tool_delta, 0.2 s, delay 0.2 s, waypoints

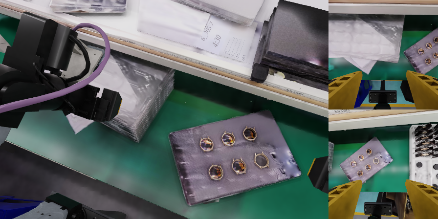R 342 428 61, 13 88 45, 92 6 -39, 86. L -155 419 234, 18 88 44, 94 -1 -35, 85. Camera 697, 0 90 44, 100 0 0

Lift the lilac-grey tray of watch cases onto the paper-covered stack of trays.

R514535595525515484484 L462601538505517481485
